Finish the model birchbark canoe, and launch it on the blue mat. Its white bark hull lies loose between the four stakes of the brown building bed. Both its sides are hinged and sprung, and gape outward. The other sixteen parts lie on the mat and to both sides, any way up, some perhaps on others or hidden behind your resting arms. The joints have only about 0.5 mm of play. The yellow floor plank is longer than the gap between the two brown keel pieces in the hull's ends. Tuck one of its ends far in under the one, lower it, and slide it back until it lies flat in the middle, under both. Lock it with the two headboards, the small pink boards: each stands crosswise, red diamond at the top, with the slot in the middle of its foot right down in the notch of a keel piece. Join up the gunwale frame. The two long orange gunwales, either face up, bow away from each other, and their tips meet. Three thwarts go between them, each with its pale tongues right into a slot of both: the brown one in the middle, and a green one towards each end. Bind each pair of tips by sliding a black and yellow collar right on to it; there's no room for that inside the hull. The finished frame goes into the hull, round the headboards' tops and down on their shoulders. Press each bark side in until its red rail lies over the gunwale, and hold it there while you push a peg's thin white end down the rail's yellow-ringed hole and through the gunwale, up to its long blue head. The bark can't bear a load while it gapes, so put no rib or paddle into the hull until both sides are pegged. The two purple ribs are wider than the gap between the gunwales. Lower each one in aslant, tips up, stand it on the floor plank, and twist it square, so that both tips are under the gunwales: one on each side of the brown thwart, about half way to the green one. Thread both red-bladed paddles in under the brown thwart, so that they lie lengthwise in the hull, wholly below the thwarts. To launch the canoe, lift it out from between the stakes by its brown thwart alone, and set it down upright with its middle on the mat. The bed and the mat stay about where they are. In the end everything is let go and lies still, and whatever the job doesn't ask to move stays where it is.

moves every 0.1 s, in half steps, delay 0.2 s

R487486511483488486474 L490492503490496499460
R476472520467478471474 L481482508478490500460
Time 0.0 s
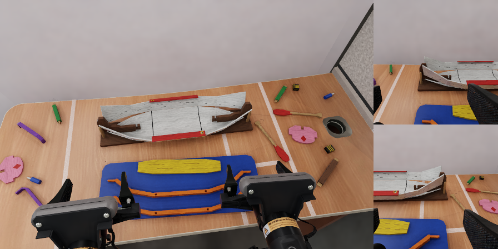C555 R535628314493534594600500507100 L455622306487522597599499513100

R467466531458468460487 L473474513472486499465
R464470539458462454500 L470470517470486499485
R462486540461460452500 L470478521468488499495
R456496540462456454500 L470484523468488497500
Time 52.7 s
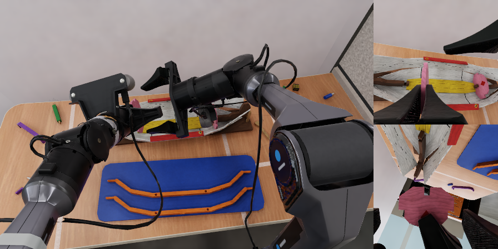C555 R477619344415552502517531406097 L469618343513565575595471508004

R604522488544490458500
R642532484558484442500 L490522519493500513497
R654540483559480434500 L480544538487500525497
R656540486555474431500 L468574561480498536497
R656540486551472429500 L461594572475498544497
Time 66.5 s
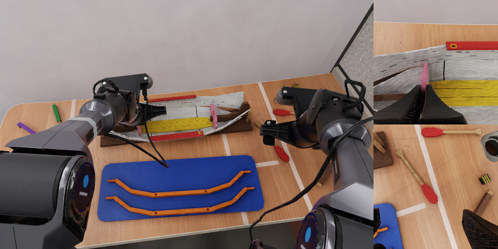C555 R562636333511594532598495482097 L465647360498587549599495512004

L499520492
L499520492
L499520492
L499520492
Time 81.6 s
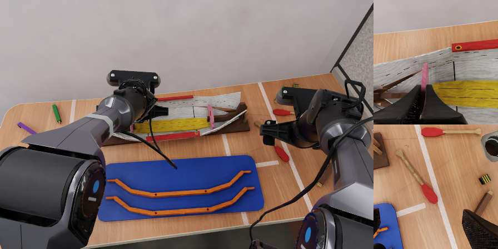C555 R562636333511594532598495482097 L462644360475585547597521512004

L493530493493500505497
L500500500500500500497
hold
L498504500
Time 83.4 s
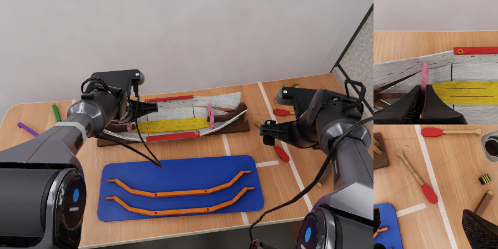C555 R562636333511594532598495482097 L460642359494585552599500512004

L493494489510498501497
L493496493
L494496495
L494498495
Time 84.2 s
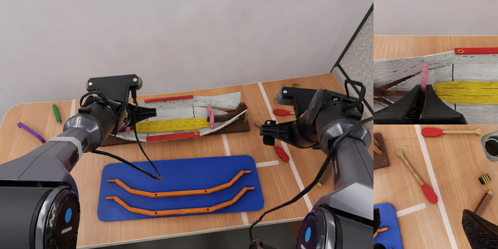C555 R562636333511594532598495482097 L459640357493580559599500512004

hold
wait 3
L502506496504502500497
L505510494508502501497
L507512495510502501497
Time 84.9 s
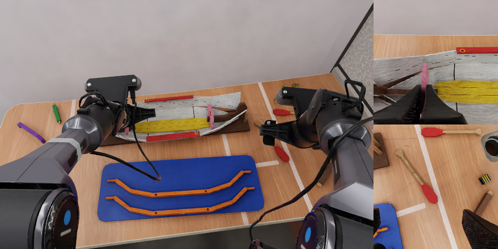C555 R562636333511594532598495482097 L458640357493580559599500513004

L506510497510502501497
L506508501506502501497
L506510501
L504510502
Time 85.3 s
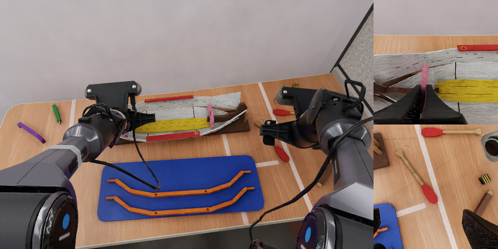C555 R562636333511594532598495482097 L458642356492577563599500512004

L504510504
L501512508494500499497
L499512510490500499497
L499508514478500498497
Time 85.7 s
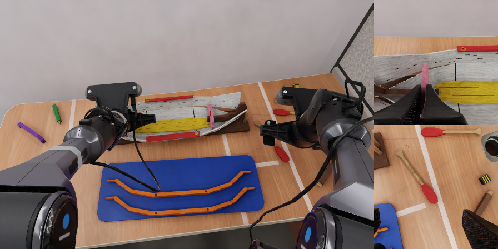C555 R562636333511594532598495482097 L458642356492576564599500512004

L499508514468498497497
L499506510472498495497
L507506507478498504497
L514508505480500514497
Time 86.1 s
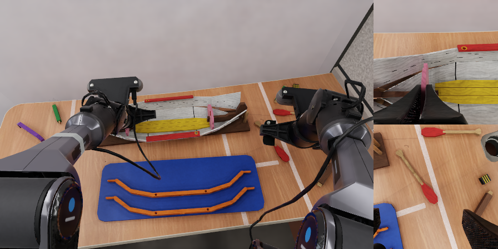C555 R562636333511594532598495482097 L458643358493581558599501511004

L510510503487500513497
L510510501490500519497
L512512499492498523497
L514512499491498527497
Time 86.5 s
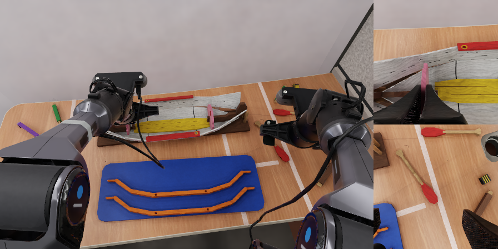C555 R562636333511594532598495482097 L459643359488586549599507511004

L510512499493498525497
L506514499494496523497
L504516498494496516497
L502518500495498510497
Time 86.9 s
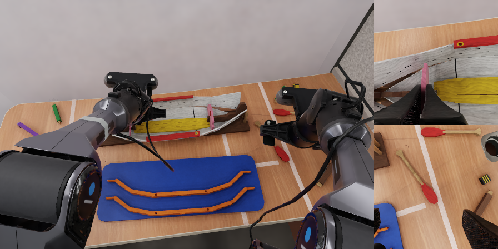C555 R562636333511594532598495482097 L461644359477585547597520510004

L500518500
L500518498
L502516498
L502516498
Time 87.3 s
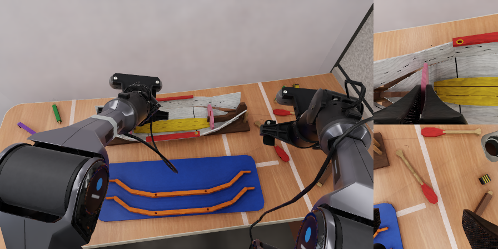C555 R562636333511594532598495482097 L462646359473584547596525511004

L500516498
L500516498
L502516498
L502516498
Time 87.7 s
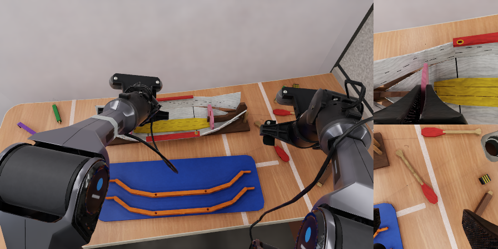C555 R562636333511594532598495482097 L462646359472584547596525512004

L500500500500500500497
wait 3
L506502499498500500497
L512502499494498499497
L516502500
L518502502
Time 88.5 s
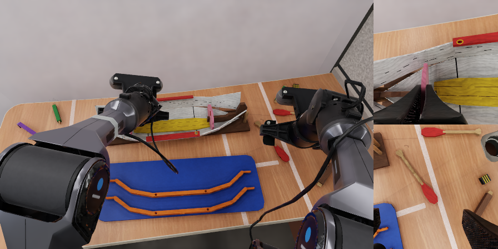C555 R562636333511594532598495482097 L462646359472584547596526511004

L514502499
L514504499
L512506499
L510510497
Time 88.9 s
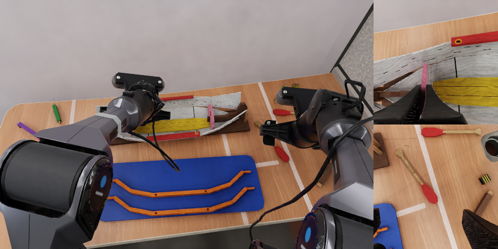C555 R562636333511594532598495482097 L462646359471584545596527511004

L504510496501500488497
L500510496502500478497
L502508498502500480497
L500508498502500476497
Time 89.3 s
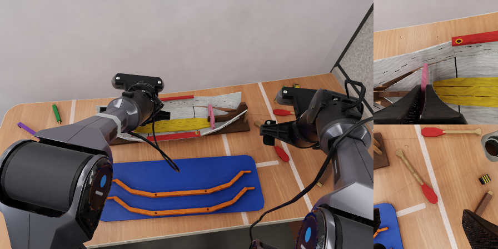C555 R562636333511594532598495482097 L462646359473585546596525512004

L496510496503500472497
L496510496503502472497
L494510497503502474497
L490510497502500478497
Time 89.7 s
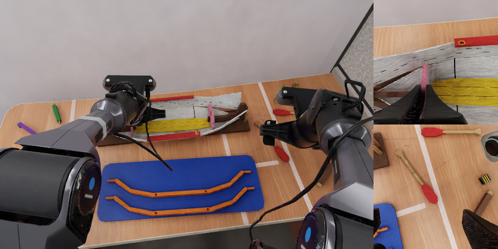C555 R562636333511594532598495482097 L461647359484587547599512512004

L492508497502500480497
L496506500501500492497
L502506500498500500497
L502508500
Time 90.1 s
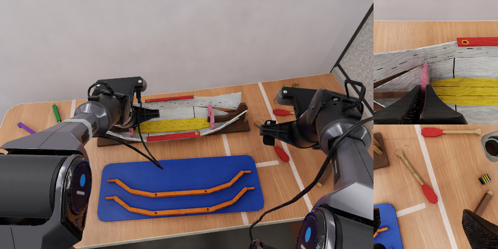C555 R562636333511594532598495482097 L460648359495587549599499512004

L500508500
L500508500
L500508500
L500508500
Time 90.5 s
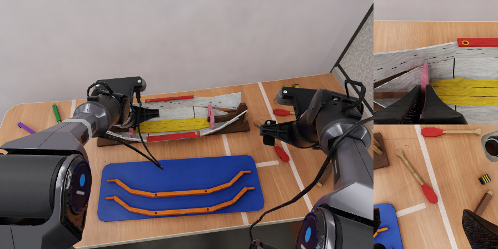C555 R562636333511594532598495482097 L460648359495587549599499512004

L500508500
L500508500
L500508500
L500508500
L500508500
L500508500498502500517
L500506500498502500517
L500506500498502500511
L502494500
L502492502
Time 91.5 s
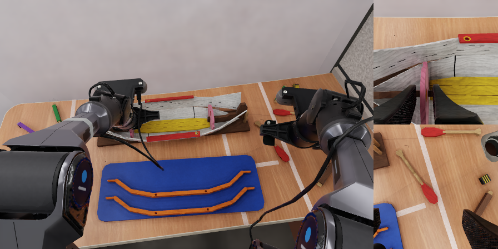C555 R562636333511594532598495482097 L460650359494588547599500511019

L502492502
R542524480502526502460 L502466500
R584548460504554504460 L502440498
R612568447505572507467 L507446491501492494500
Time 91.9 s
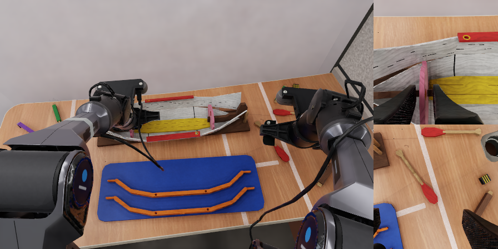C555 R562636333511594532598495481090 L460650359495588547599500511019

R620576446505576507486 L512464483499488490500
R607574454506566505500 L532486457490468475500
R590570463508556505500 L553496435486452460500
R554544479506534503500 L567504416479438452526
